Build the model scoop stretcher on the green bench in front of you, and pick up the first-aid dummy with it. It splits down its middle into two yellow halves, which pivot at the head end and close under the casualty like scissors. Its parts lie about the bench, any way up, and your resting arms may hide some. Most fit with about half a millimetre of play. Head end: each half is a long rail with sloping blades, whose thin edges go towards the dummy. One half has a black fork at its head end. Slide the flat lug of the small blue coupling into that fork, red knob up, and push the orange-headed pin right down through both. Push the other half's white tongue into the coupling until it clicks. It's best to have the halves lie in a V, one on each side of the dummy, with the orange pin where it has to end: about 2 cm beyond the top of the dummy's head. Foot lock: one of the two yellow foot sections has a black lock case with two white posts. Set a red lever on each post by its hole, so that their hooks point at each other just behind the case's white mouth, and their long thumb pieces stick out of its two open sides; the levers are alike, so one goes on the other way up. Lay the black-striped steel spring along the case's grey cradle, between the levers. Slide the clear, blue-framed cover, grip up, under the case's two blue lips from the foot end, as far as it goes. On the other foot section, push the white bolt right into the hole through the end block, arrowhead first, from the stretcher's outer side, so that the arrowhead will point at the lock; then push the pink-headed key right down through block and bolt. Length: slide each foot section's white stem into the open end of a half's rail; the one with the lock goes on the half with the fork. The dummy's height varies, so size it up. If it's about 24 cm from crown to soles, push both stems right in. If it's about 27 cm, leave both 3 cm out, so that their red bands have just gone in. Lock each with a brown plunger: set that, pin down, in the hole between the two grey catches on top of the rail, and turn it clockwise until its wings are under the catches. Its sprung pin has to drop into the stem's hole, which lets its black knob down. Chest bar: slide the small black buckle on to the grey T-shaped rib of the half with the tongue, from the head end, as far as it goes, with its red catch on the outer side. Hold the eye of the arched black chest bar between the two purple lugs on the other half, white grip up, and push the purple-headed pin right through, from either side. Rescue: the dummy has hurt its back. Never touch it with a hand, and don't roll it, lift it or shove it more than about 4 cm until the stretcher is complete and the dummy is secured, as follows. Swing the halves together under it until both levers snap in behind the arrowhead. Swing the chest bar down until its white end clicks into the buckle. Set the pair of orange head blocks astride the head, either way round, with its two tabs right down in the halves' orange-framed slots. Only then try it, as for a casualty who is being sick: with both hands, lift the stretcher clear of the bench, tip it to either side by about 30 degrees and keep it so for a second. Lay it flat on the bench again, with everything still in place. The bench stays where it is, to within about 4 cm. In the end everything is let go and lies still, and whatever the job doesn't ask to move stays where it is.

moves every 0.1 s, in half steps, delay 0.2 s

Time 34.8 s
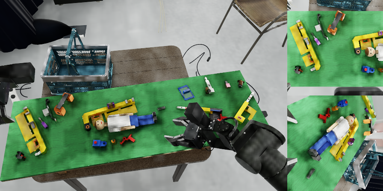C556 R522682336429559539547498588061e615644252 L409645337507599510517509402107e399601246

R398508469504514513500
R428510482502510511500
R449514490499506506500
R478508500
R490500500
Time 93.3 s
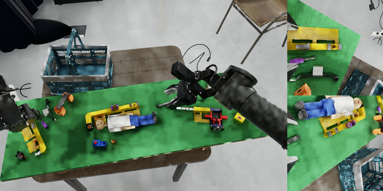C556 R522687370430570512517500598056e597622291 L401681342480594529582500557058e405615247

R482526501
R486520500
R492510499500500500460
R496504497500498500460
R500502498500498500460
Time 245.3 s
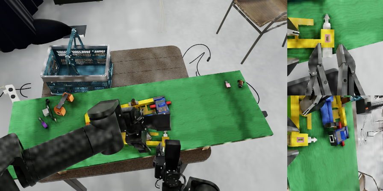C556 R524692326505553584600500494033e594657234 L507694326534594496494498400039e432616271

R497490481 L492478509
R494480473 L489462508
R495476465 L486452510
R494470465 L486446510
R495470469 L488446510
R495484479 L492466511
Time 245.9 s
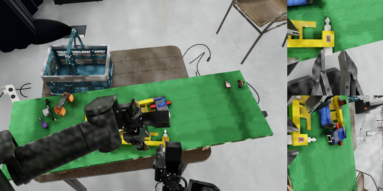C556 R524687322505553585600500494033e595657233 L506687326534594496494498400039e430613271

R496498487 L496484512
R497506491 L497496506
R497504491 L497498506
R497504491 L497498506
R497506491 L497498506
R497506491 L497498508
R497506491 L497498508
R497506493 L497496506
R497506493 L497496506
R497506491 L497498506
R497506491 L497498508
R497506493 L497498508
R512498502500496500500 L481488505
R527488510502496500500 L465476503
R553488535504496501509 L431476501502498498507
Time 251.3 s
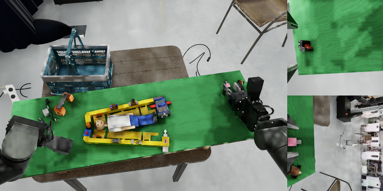C556 R594693394486534593599501515041e610642264 L401682315450587501496499400061e398594248

R496506497500500500472
R496506497498500500486
R497506495498500500486
R497506495498500500486
R499506496
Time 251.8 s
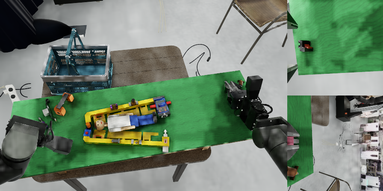C556 R594693396486534593599501514015e609641265 L401682315450587502496499400061e398594248

R501508496
R501506496
R499506496
R499506496
R499506496
R499508496
R499508496
R499506496
R499506496
R499506496
R501508496
R501508496
R500506498
R498506498
R498506498
R491484503503496496490
R487462508508494491490
R472430524517488480490
R458414536525484472490
R439394539533480469490
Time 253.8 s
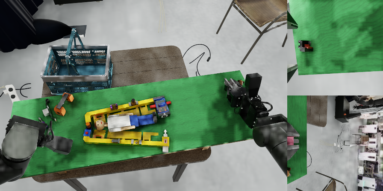C556 R592688397485531594598495517015e610640266 L401682315450587502496499400061e398594248

R430390535536478467490
R421392524536476467490
R415392515538476468490
R409396502537476469490
R404400493537476471490
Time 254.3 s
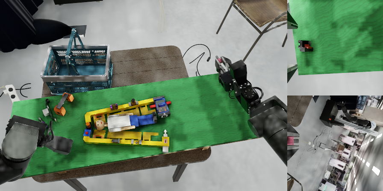C556 R575662405474508596588460528015e610636271 L401682315450587502496499400061e398594248

R402406482539474472490
R399412474539474472490
R396422463537474471490
R394424455537472471490
R394434443539472474490
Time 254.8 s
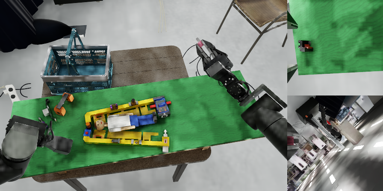C556 R551638401452486587566430526015e610632275 L401682315450587502496499400061e398594248

R395440437539472474490e492494511
R396454427537470473490
R397456421537470473490
R401470411539468474490
R404478406539468474490
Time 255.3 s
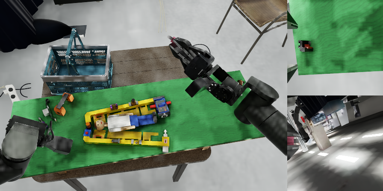C556 R524623384428476564540409511015e610630279 L401682315450587502496499400061e398594248

R411494401537468471490
R413498395539466472490
R422514390539464470490
R429524387540464468490
R443540388540464466490
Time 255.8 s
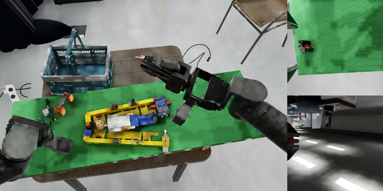C556 R500620359407480531516402485015e609626282 L401682315450587502496499400061e398594248

R451548387540462466490
R464562395538464464490
R475568401538464464490e492490511
R492578412538464464490e494488511
R500582421536464463490
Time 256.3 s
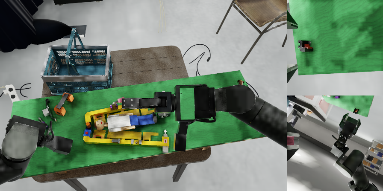C556 R488634330400507496495412452015e609621285 L401682315450587502496499400061e398594248

R518586436537466459490
R531588446539468460490
R544588465539468460490
R552588476539470458490
R567582501539472456490
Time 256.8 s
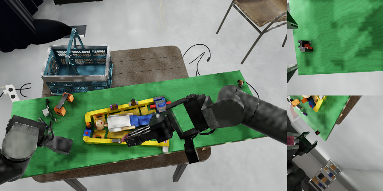C556 R492657313414546477487438423015e609617289 L401682315450587502496499400061e398594248

R575576512539474456490
R583566536541478456490
R590560547541478456490
R586544556539482462490
R578532557534486467490
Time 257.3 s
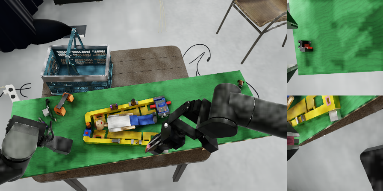C556 R511678317446583485490476403015e609609292 L401682315450587502496499400061e398594248

R552526541522492477490
R529524521512496488490
R511516508505498495490
R504506503
hold
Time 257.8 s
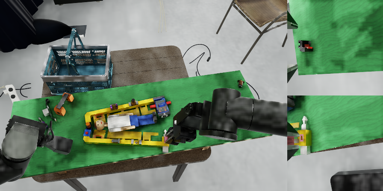C556 R525686327465594500496499400016e609604293 L401682315450587502496499400061e398594248

hold
hold
hold
R498500502
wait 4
R501500504
R502500511
R501506506
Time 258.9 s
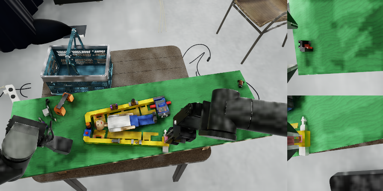C556 R525686328466594501496499400016e609604294 L401682315450587502496499400061e398594248

R500512502
R498512498
R501508496
R501508496
R503508496
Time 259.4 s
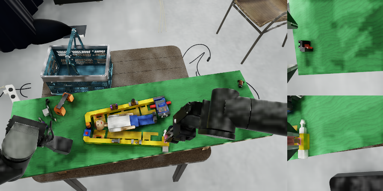C556 R525687329465594501496500400016e608604294 L401682315450587502496499400061e398594248

R503508496
R503508496
R503508496
R503506496
R503506496
R503508496
R503508496
R503508496
R503506496
R503506496
R503502494
R501496494500500500490
R501496494
R500498498
R500502498
R500506498
R500510498
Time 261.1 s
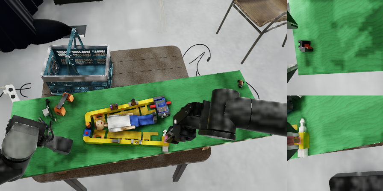C556 R525687329466594501496500400016e609604294 L401682315450587502496499400061e398594248

R500514498
R500510498
R500504498
hold
hold
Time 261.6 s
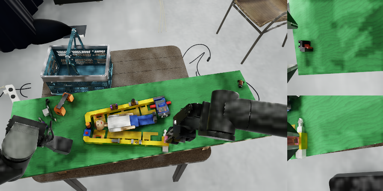C556 R525688329466594502496500400016e609605294 L401682315450587502496499400061e398594248

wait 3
R500508498
R500514500
R500514500
R500512500
R500508500
hold
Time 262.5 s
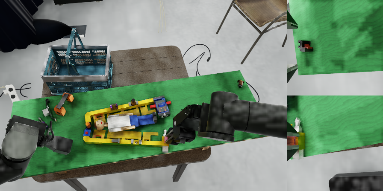C556 R525690329465594501496500400016e608606293 L401682315450587502496499400061e398594248

hold
hold
R500500500500500500525
R500500500500500500525
R500500500500500500521
R498500500500500500506
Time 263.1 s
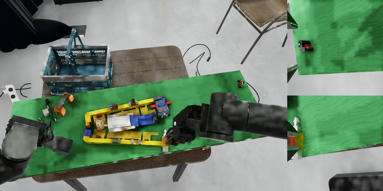C556 R525691329465594501496500400026e608606293 L401682315450587502496499400061e398594248

hold
hold
hold
R504488501
R508478501
R510462504
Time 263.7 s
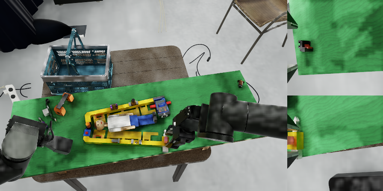C556 R525691329465594501496500400039e608606293 L401682315450587502496499400061e398594248

R510452504
R508446503
R508446503
R504464503
R499484504
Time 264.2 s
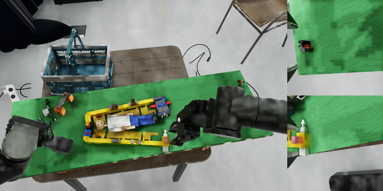C556 R528682329466594501496499400039e611602293 L401682315450587502496499400061e398594248

R498496500
R500496500
R500496500
R500496500
R500496500
R500496502
R498496502
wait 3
R488490488495500505500
R476482474488500510500
R449474449476502521500
R430470432467504529500
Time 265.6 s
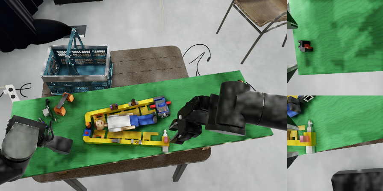C556 R527678327463593499496497400039e612601293 L401682315450587502496499400061e398594248

R415458426462506534500
R409448425458508538500
R407432435457510542505
R413422446455512543505
R423410463454514545506
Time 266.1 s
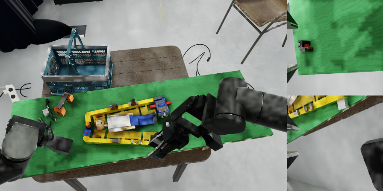C556 R507666309438574473497464407040e610606292 L401682315450587502496499400061e398594248

R429404475456514546500
R442396495456516546500
R452392507456518546500
R467390527457520544500
R478390537457520544500
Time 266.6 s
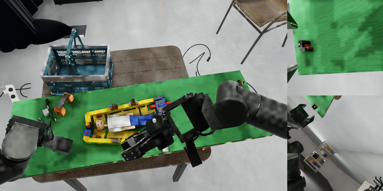C556 R488639301412528461510430429046e609614290 L401682315450587502496499400061e398594248

R493394558459522544506
R503398569457522544506e491540480
R519408584457524544506e493538479
R530414594457526544500
R546430603459526540500
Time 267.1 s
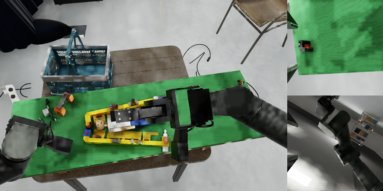C556 R485610314405477477531416456051e608622286 L401682315450587502496499400061e398594248

R554438604459526538500
R566454610460526536505
R570466608462526534505
R578482608462526532505
R585492605462524532500
